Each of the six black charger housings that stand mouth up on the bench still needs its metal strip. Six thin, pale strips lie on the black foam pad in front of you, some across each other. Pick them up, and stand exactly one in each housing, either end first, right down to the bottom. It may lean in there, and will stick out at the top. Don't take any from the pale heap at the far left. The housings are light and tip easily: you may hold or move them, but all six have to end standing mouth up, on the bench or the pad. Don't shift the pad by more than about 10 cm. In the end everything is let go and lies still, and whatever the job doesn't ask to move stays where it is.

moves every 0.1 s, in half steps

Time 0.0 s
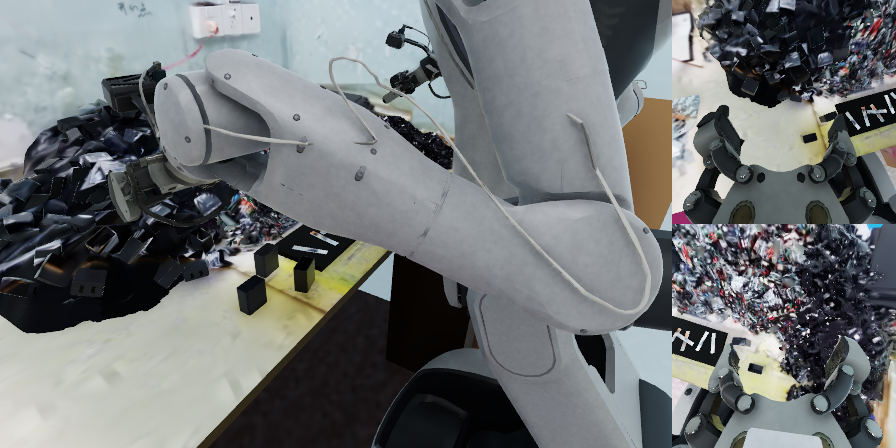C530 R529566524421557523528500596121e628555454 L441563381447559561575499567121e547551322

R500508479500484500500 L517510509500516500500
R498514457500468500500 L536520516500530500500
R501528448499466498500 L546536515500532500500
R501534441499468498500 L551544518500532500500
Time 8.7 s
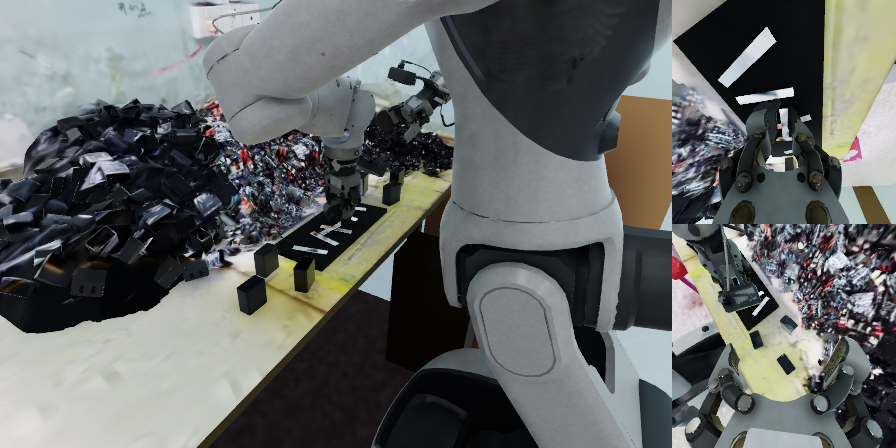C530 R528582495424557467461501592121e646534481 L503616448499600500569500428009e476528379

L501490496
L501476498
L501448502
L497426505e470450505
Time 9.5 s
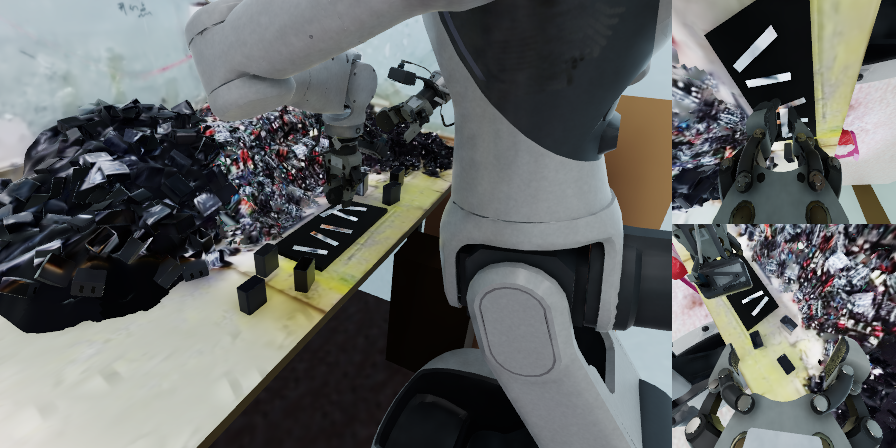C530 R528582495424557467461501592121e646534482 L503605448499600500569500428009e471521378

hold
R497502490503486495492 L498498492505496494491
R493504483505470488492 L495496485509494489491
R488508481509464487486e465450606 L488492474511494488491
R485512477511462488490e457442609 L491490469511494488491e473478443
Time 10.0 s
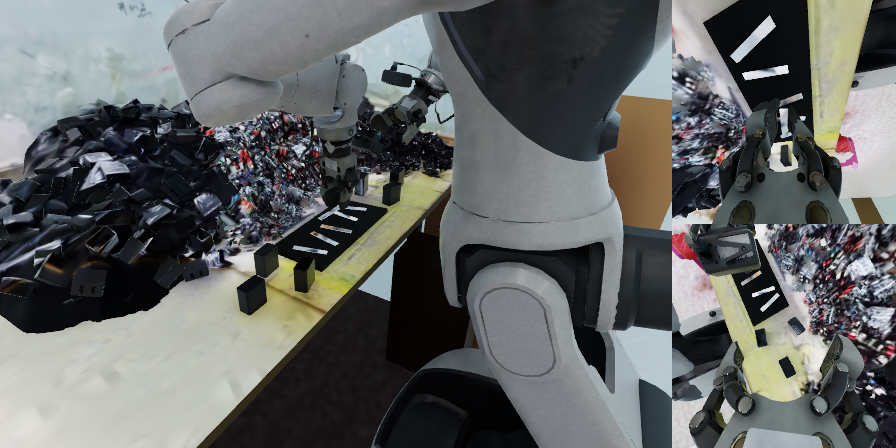C530 R527583491434561457446501584111e642530493 L502604445505600505571500430009e468521372

R490518474511462488486 L491488469511494488491e475476443
R489514476512462490491 L486484469512494490491
R486514479512464490487e439482560 L486486469512494490491
R482512482512464492491e438494550 L490486472512494490491
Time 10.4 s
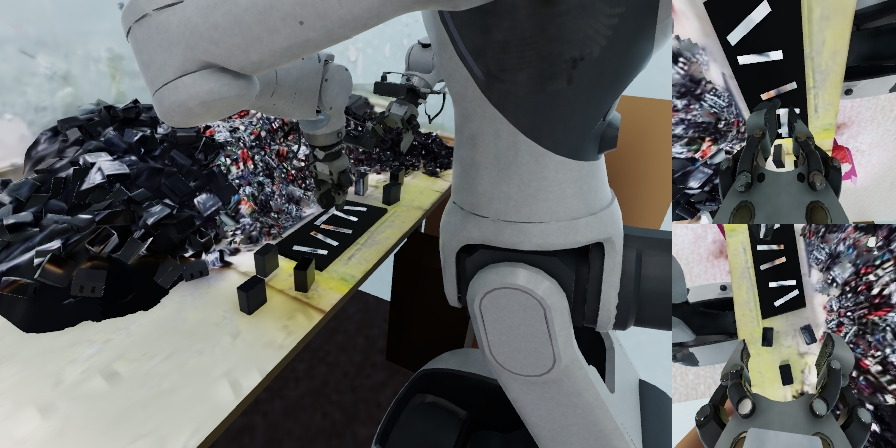C530 R526587484456571445423502564092e629524509 L499601438514598515575500434009e464517358

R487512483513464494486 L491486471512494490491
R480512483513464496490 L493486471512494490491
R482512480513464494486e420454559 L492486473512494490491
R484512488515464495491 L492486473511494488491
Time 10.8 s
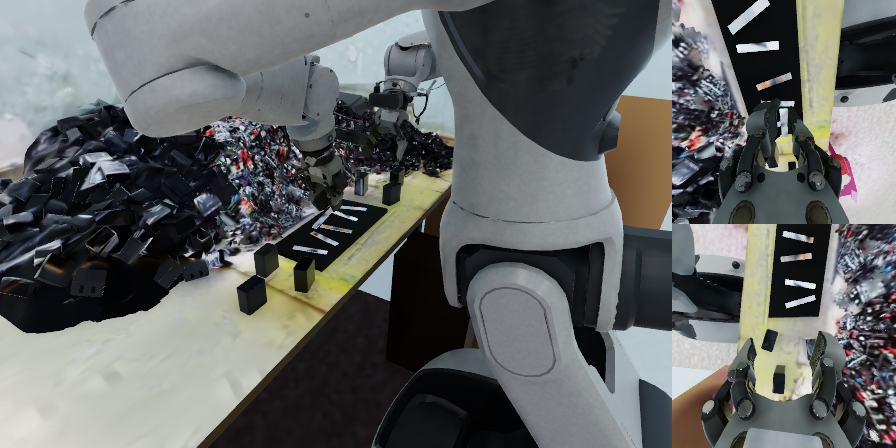C530 R524591479474576441409502542076e615520518 L498598433520595525578500437009e463515345

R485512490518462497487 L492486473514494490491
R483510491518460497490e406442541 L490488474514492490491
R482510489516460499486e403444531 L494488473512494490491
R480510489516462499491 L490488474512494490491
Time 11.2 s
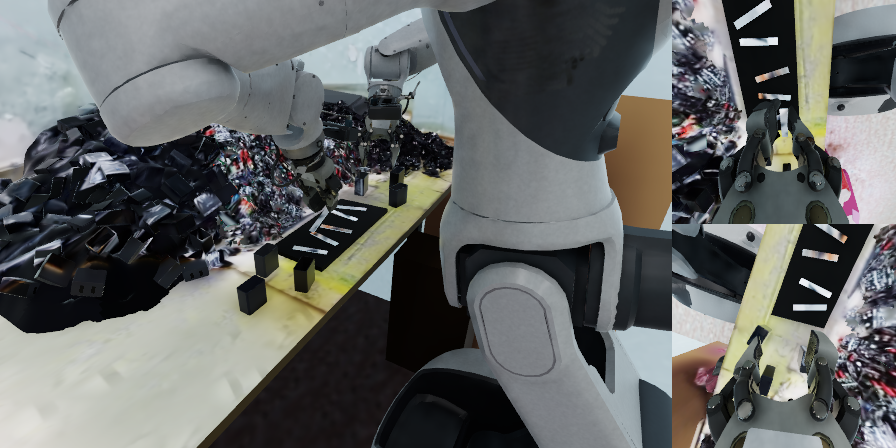C530 R522595475492583445401502517059e598510525 L496595428526590535580500440009e465512332

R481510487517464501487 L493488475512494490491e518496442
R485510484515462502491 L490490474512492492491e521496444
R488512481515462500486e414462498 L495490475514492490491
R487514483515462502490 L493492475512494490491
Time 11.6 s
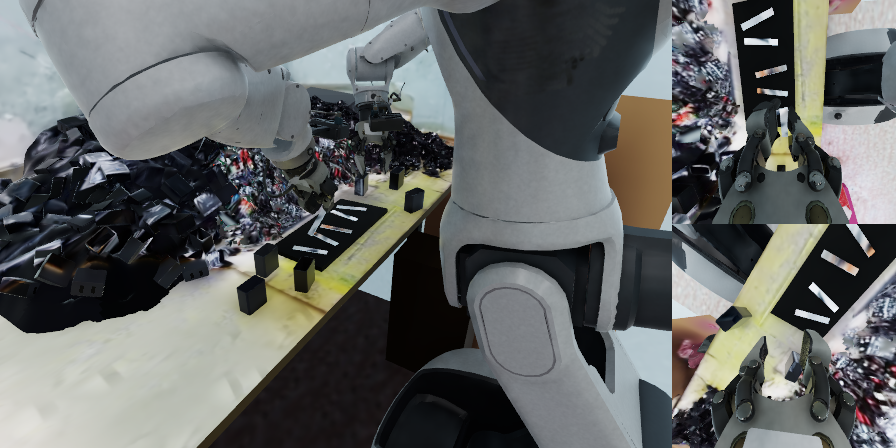C530 R520598472505588453400501490043e582504525 L495592423530584545583500444009e468510321

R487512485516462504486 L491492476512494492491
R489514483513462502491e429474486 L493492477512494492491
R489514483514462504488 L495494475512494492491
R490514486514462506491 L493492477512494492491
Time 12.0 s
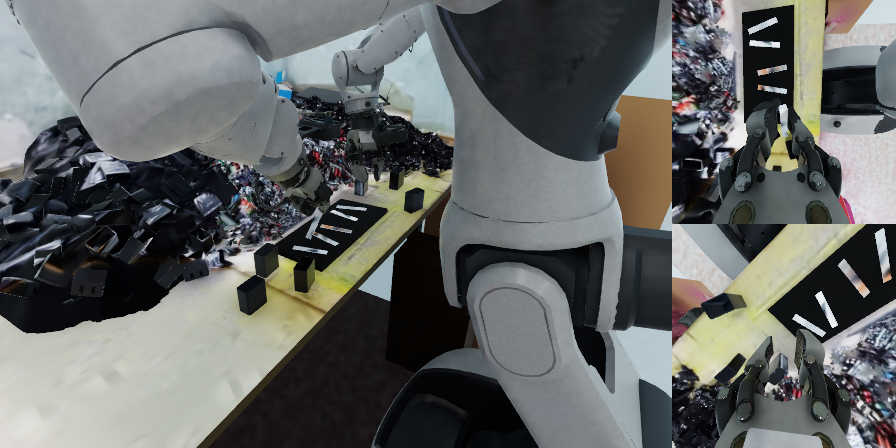C530 R519601470514593466407500464028e568500523 L493590419533577554585500448009e472507313

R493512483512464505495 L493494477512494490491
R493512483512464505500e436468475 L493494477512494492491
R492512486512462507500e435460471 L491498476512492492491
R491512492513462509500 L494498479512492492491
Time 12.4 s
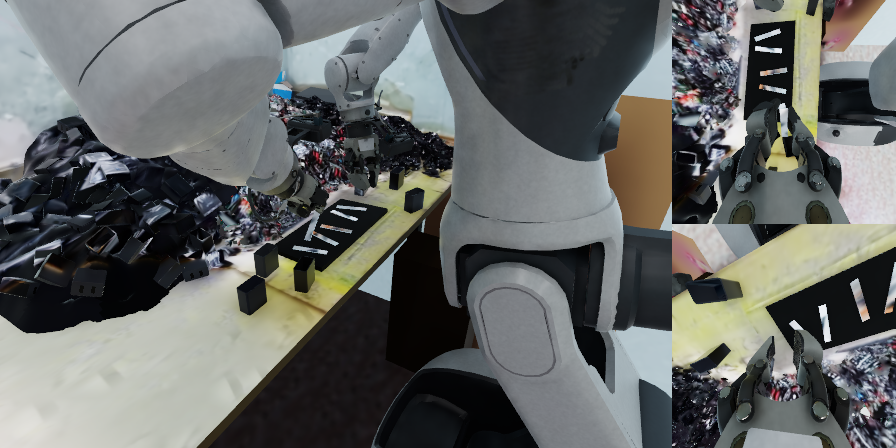C530 R517604467517596478419501441025e557495518 L492588415535569564588500452009e476504307

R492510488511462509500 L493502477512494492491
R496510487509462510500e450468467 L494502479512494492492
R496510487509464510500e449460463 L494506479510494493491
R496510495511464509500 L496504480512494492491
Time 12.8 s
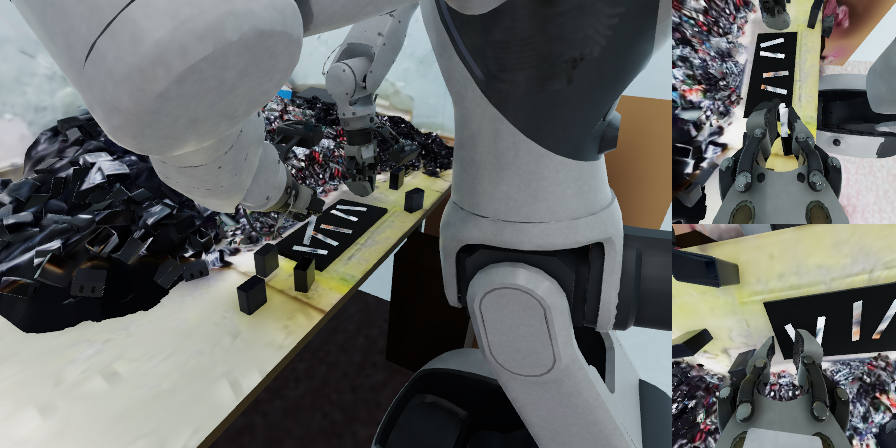C530 R516607466514598489437500422025e549490512 L490587412536560572590500456009e478502304

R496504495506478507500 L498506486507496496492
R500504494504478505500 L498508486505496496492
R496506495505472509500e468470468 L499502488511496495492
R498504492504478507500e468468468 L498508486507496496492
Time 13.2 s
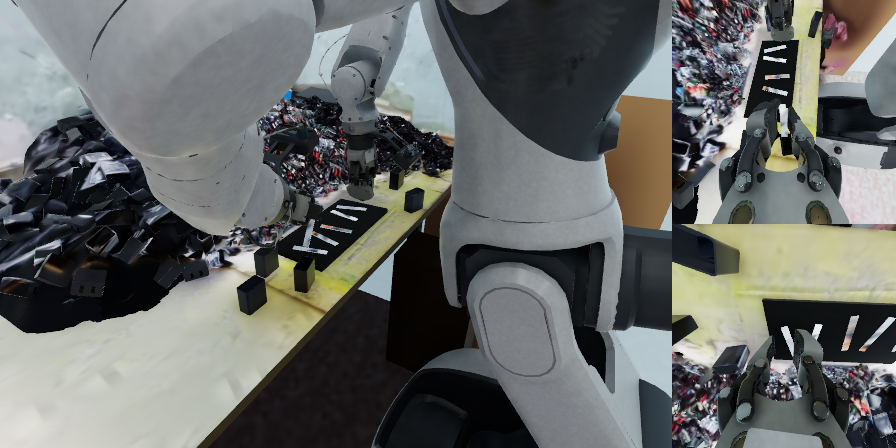C530 R516608464510599494451500413025e544487508 L490587410535553577591500458009e480502302

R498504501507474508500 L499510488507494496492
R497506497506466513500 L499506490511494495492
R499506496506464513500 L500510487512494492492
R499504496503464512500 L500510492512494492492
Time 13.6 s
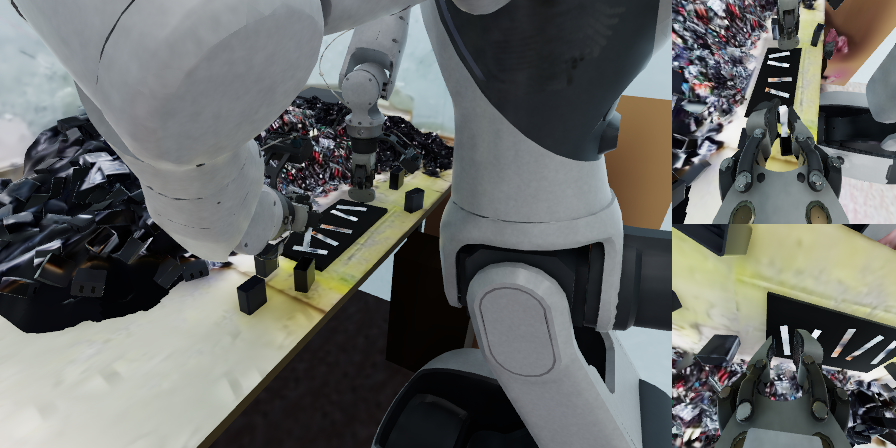C530 R515609464504600499470500405025e541484504 L489588409534546582593500462009e480503302

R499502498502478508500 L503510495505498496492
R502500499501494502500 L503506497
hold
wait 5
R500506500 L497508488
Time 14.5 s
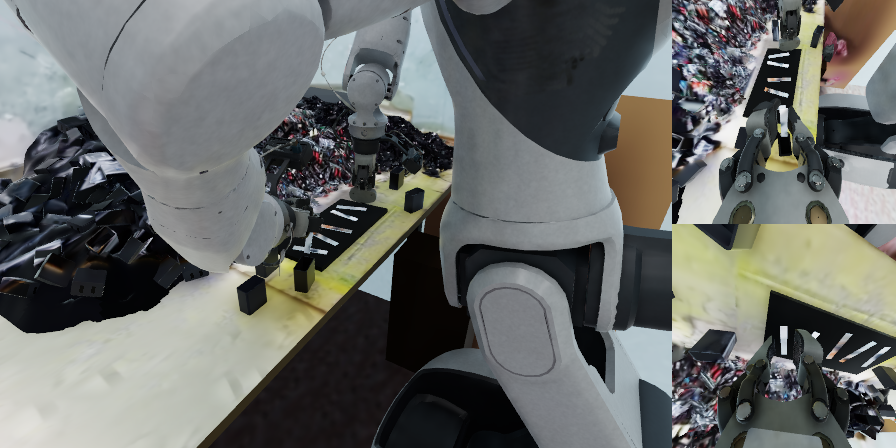C530 R515610464500600500479500402025e540483503 L489589408534543584593500463009e480504302

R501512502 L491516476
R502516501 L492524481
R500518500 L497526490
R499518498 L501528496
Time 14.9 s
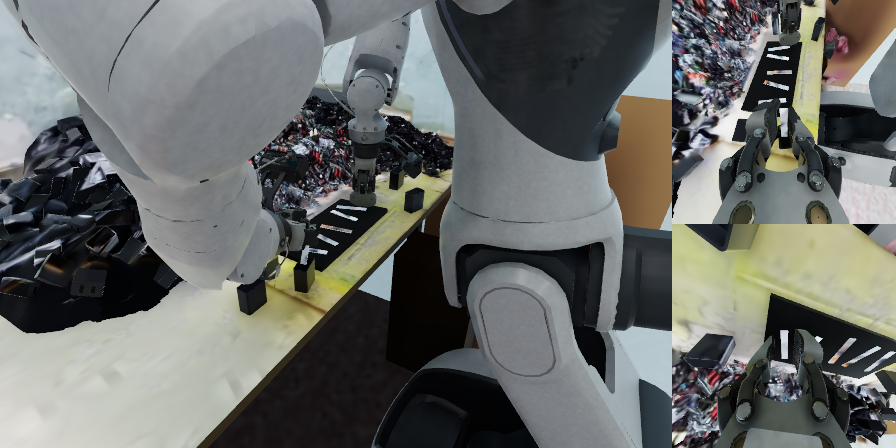C530 R516613465501600500479500402025e540485503 L488593405533543584593500463009e480506303

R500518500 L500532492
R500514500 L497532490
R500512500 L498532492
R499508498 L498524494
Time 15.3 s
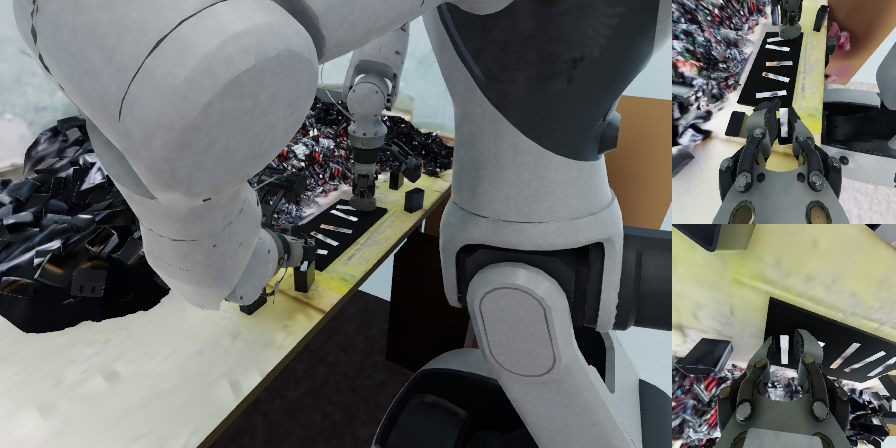C530 R516615465501600500479500402025e539487503 L487599403534543584593500463009e479509305

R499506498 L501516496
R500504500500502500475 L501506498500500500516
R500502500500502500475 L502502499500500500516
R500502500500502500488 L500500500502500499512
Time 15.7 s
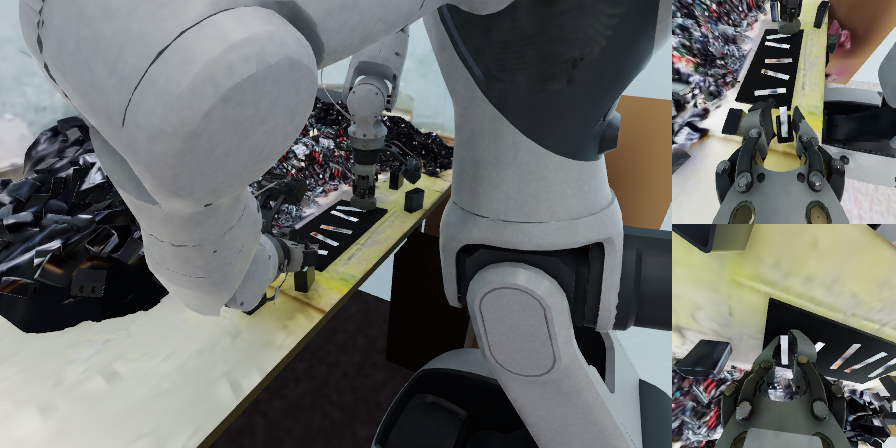C530 R516616464501600500479500402009e539487503 L487601403534543584593500463022e479510306

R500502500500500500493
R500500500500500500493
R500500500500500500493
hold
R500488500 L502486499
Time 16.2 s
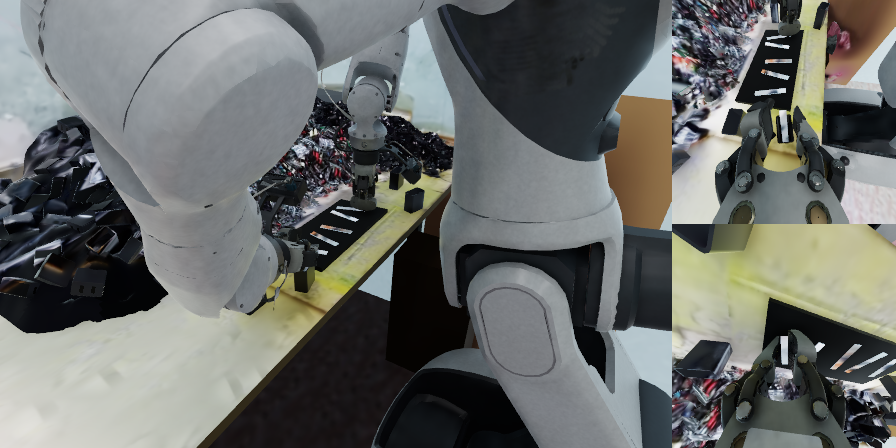C530 R516616464501600500479500402009e539487503 L487601403534543584593500463023e480509305

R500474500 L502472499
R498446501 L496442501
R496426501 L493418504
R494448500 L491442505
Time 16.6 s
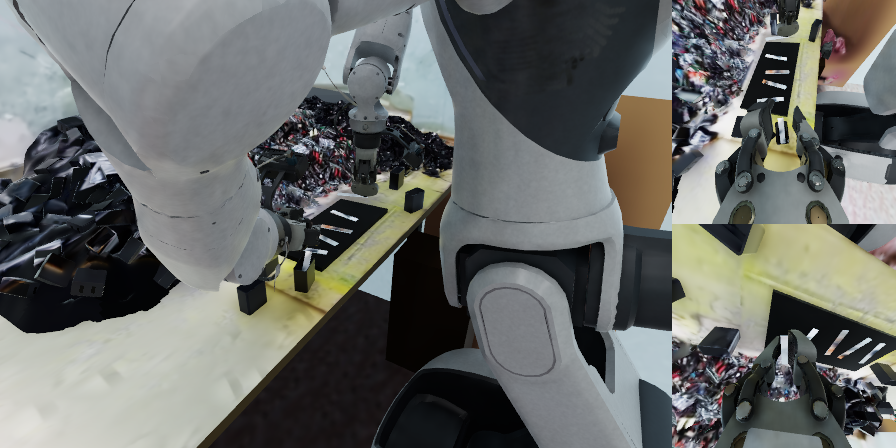C530 R516606464501600500479500402009e541480504 L488590403534543584593499463023e481503301

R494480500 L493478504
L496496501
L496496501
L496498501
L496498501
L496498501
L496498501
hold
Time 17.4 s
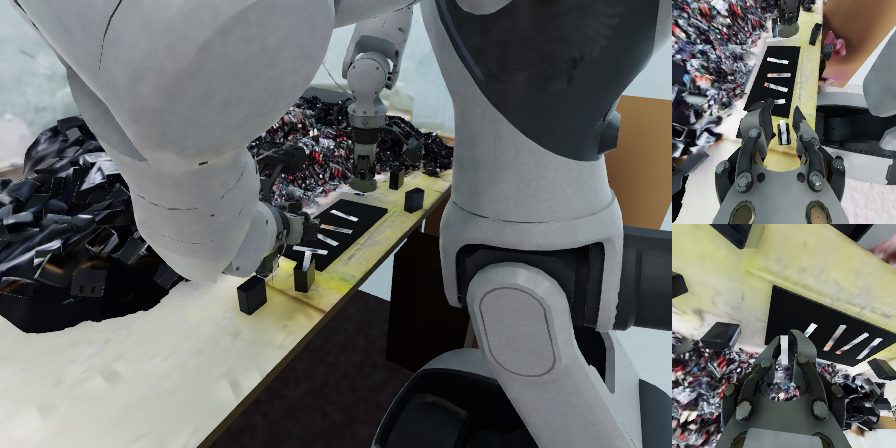C530 R515604464501600500479500402009e542478504 L487588403534543584593500463023e481502301

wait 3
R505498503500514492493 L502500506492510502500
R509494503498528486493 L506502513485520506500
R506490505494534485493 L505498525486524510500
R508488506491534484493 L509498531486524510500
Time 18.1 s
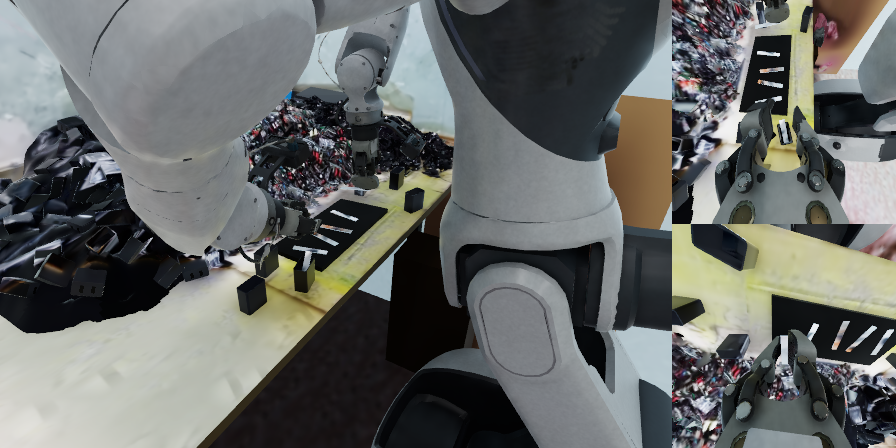C530 R518602465511599496460500408009e544479506 L488590405542553573587499451023e479503303

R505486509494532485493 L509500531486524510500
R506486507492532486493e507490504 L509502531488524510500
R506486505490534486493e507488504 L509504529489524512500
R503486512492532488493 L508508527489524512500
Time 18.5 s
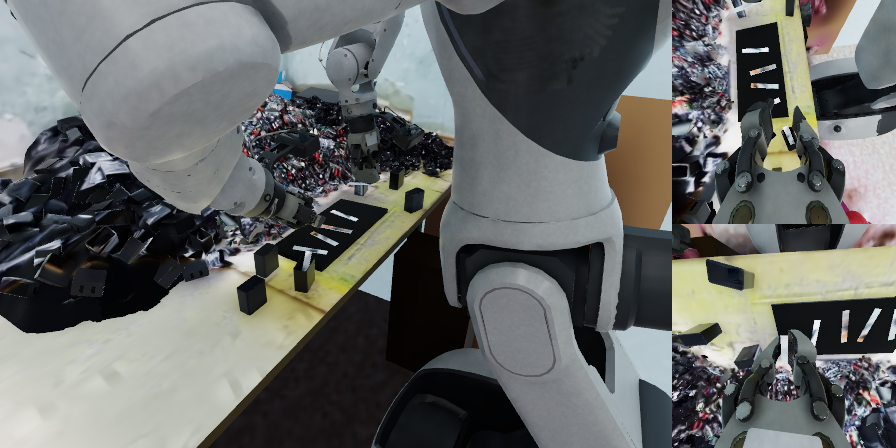C530 R519599465520597485439500421009e546478508 L490591410550563559577499436023e474506310

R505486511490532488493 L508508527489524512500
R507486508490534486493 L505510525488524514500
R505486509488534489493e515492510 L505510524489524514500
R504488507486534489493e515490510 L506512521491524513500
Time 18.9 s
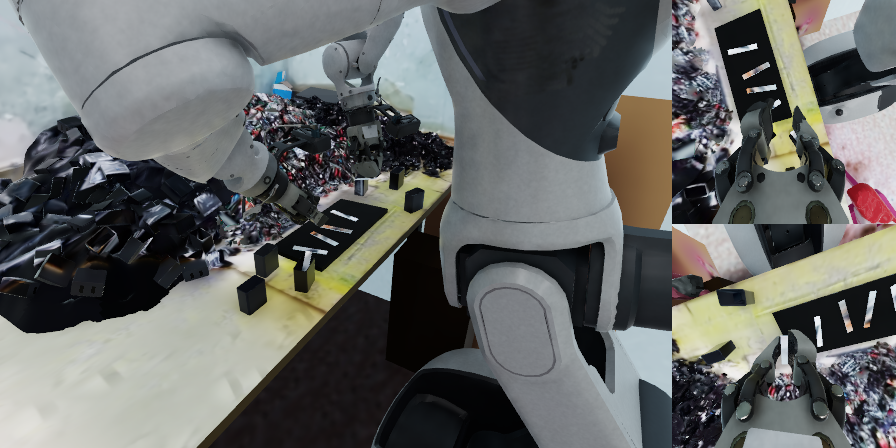C530 R521596465523593472424500435009e550477511 L492593414552572546566499425023e470509317

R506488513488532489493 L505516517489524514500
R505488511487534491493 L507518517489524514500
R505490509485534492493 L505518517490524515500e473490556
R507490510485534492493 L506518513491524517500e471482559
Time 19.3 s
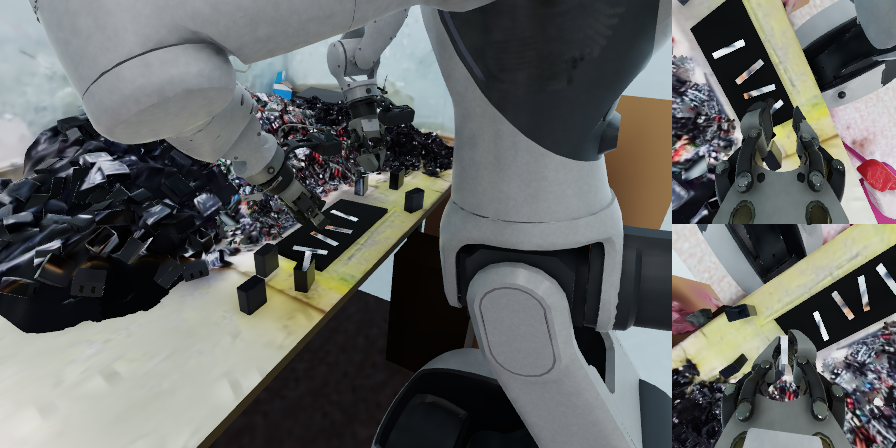C530 R522593466521587455409500458009e556478515 L493597417550581529551499414023e465510329

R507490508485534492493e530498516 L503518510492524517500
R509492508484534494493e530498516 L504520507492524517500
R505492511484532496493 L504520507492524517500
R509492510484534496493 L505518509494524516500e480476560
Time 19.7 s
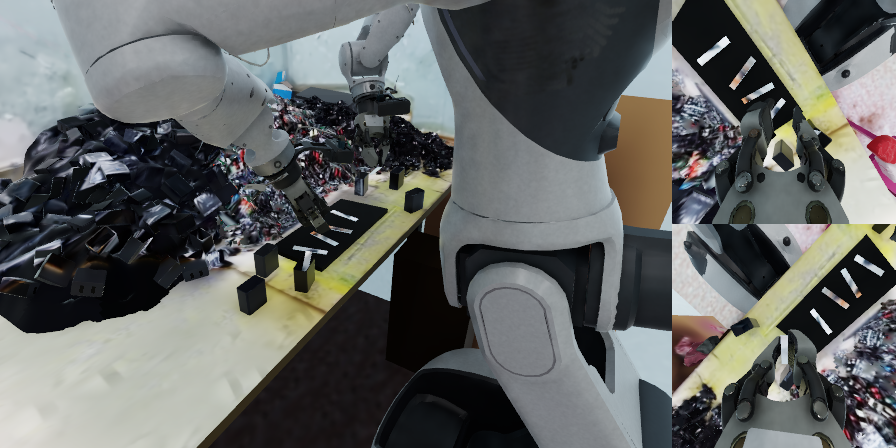C530 R523590467512580441402501482009e563479519 L493601419544588517536500407023e462509338

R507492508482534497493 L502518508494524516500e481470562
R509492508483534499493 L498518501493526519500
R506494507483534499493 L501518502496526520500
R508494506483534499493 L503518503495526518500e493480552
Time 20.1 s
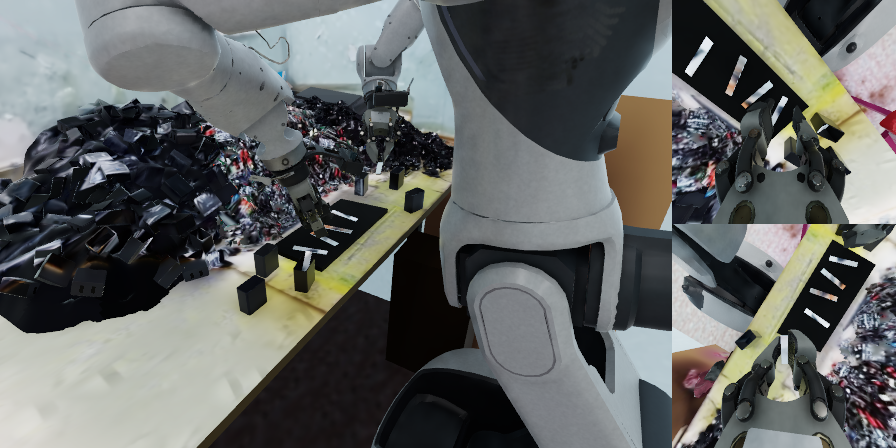C530 R523588468496571430400501506009e574481524 L493604420534594507519500402023e459505349

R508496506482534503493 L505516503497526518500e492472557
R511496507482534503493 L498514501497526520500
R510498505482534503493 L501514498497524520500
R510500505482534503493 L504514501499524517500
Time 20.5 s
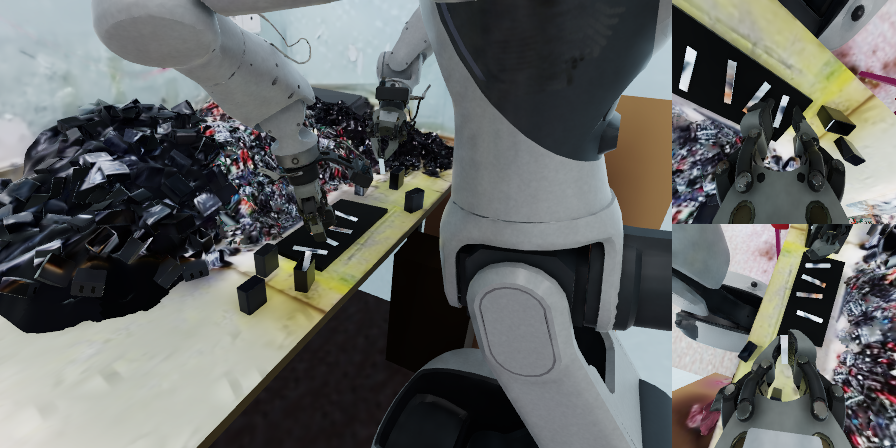C530 R524586469476561425405500530009e585485526 L493607420522598500502500400023e459501358

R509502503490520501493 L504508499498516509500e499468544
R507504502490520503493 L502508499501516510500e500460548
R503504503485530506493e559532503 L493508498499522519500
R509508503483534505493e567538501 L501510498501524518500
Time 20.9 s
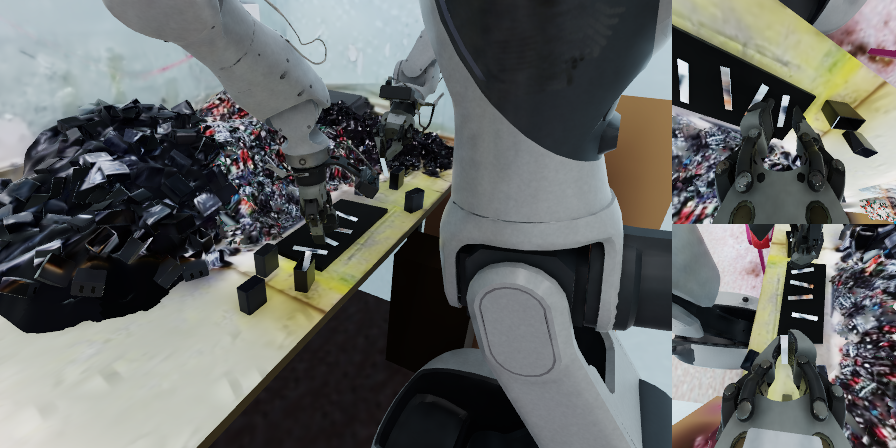C530 R525587470460553425412500547009e595489527 L492609421512599499489500401023e459496366

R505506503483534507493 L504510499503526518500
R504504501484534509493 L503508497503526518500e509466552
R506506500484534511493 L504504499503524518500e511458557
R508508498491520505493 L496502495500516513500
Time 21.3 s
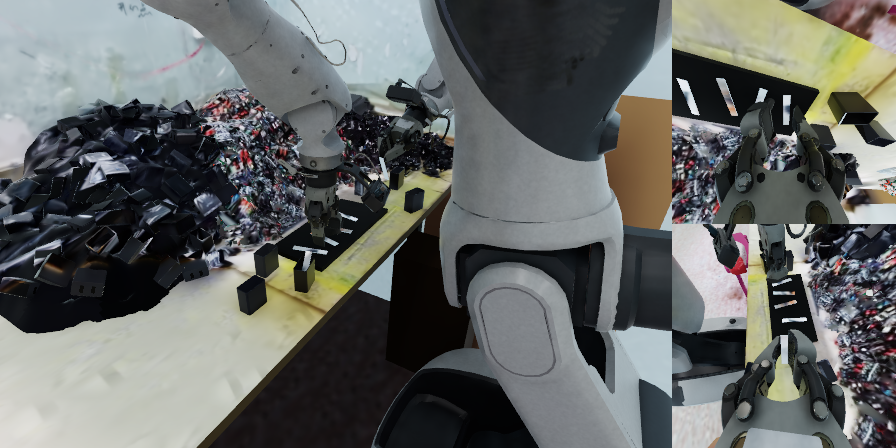C530 R525587470440542432425500566009e604495527 L493610421500600500473500404023e460492373

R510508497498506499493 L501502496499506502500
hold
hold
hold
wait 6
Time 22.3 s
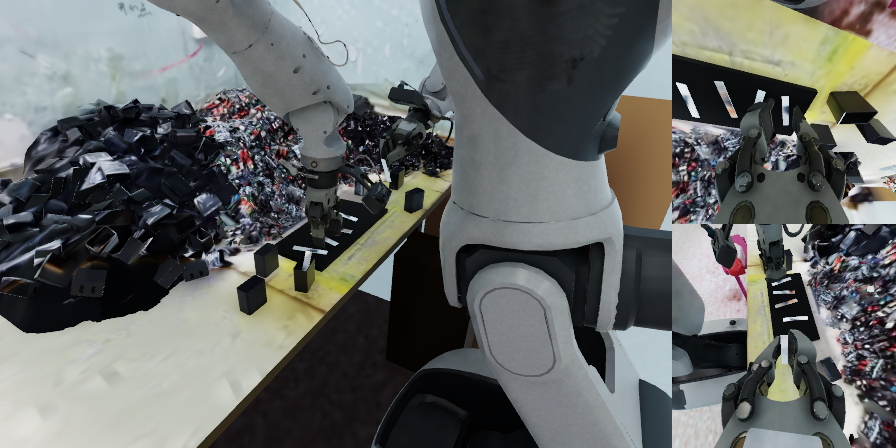C530 R525587470439542432426501567009e606495526 L493610420499600500471500404023e461491374

R519492486
R534486475
R532482476
R518486484
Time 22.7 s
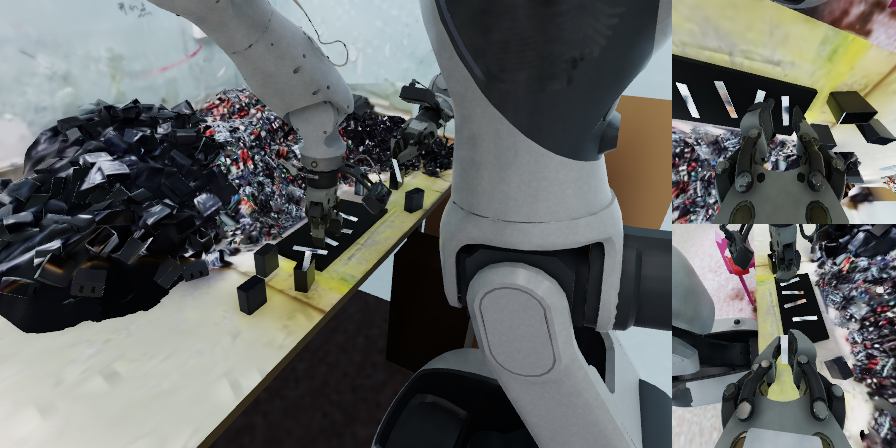C530 R531585466440542432425501567009e613495525 L493610420499600500471500404023e461491374

R513496488
R516504489
R516506489
R514504490
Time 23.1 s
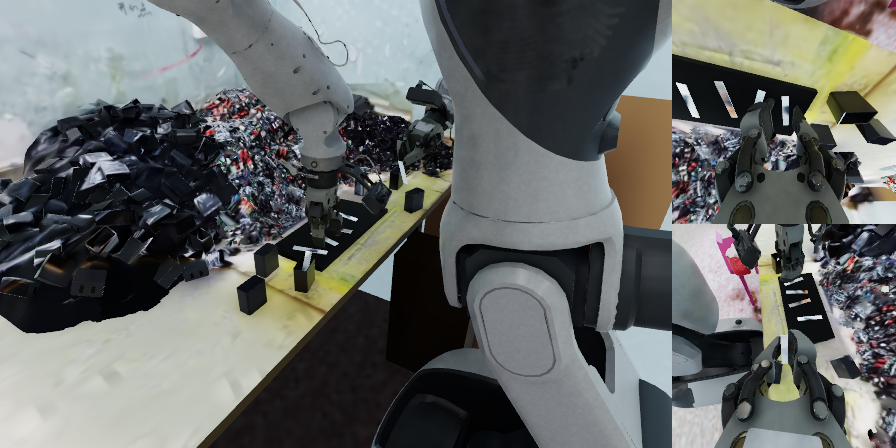C530 R534586463439542432426500567009e616496524 L493610420499600500471500404023e461491374

R510502491
R510502493
R508504493
R508504493
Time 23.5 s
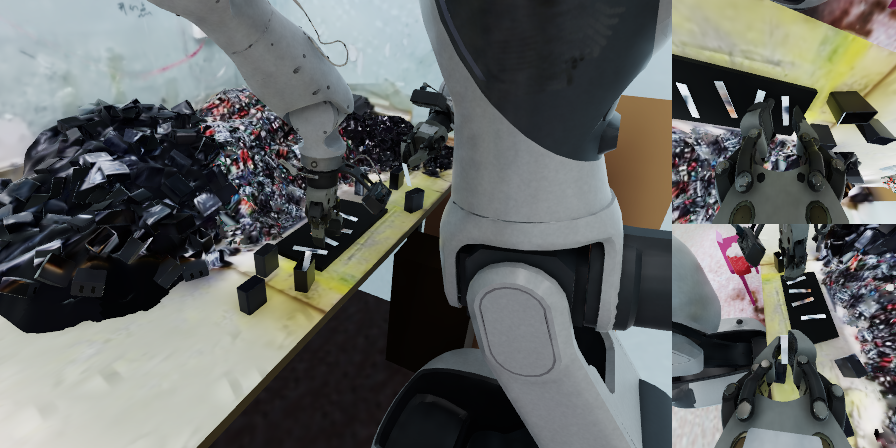C530 R536587462439542433426500567009e617496523 L493610420499600500471500404023e461491374

R510502491e511506495
R505500494e512506497
hold
hold
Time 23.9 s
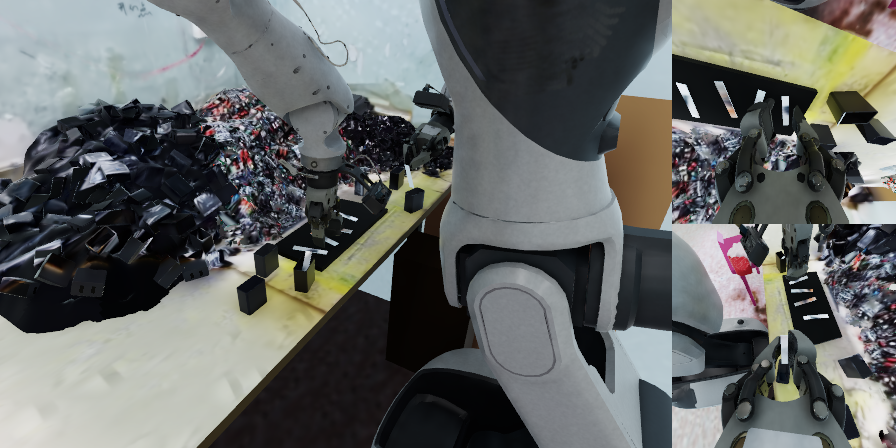C530 R537587461439542432426501567009e618497523 L493610420499600500471500404023e461492374

hold
hold
R509508508 L503506497
R519518515 L505514494
R514524512 L505520494
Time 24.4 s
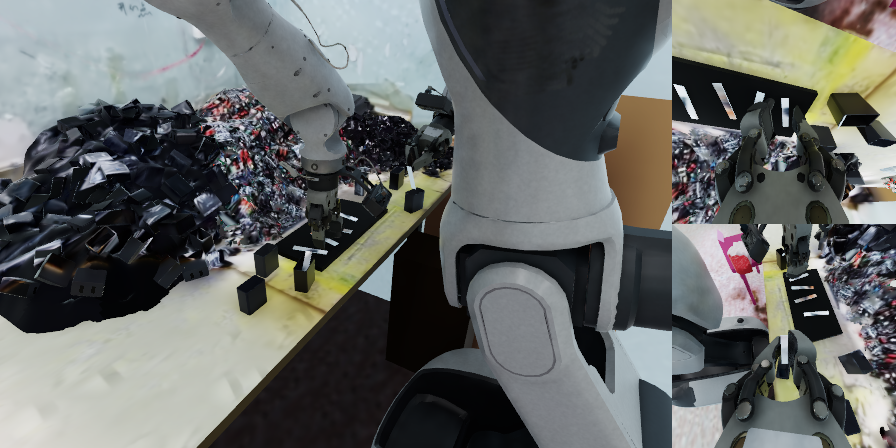C530 R539589463439542432426500567009e617497523 L493611420499600500471500404023e461492375

R506526505 L503522495e507496523
R504530501 L503520497e508492527
R507532502 L497516497
R509534503 L499512498
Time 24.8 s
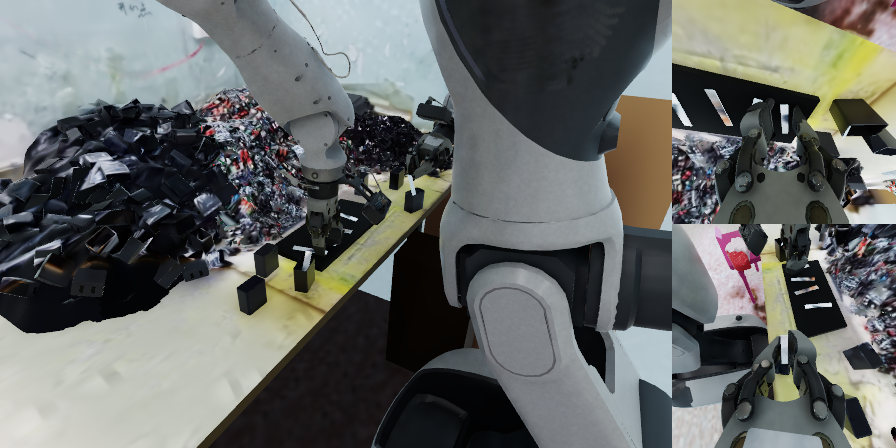C530 R540595464439542433426500567009e611499525 L493615420499600500471500404023e462492378

R507534504 L503512497
R505526503 L503510497
R502516499 L504506499e506494513
R499506498500500500517 L504504499500498500476e504492513
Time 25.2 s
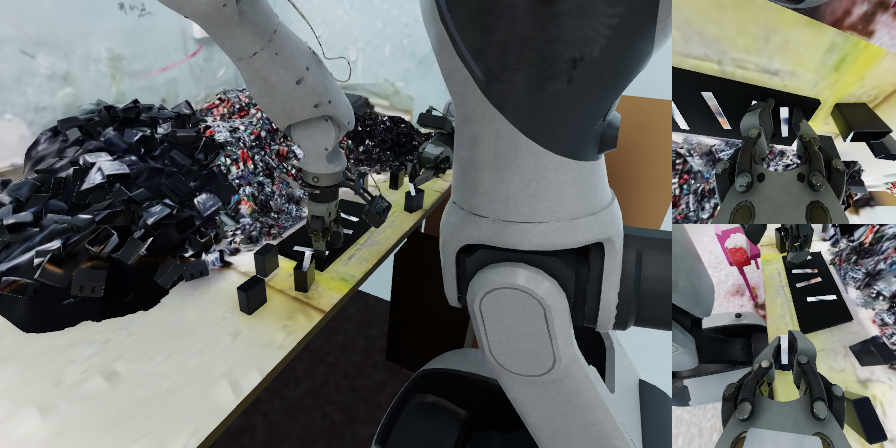C530 R541600465439542432426501567010e606501526 L493616420499600500471500404017e463492380

R499500498500500500517 L501500498500500500476
R498498501498500501512 L499500498500500500488
L501500498500500500492
L502500499500500500492
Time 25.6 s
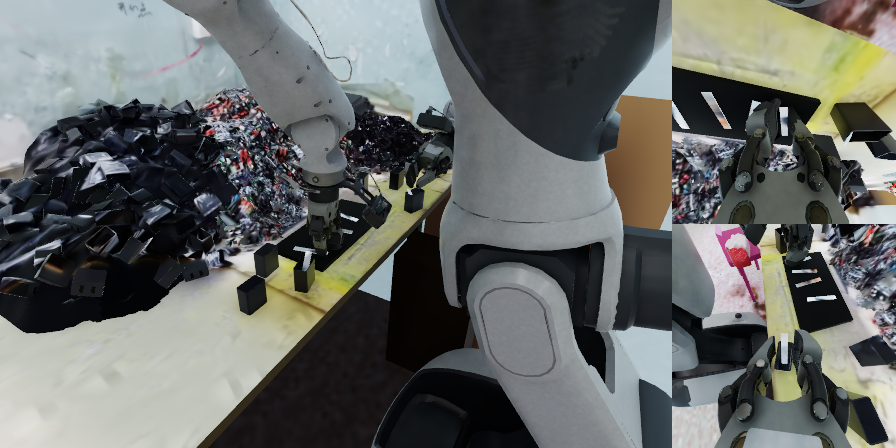C530 R541600465439542432426501567024e606501526 L493616420499600500471500404009e463492380

L502500499499498498492
hold
R500486500 L500488500
R500472500 L500474500
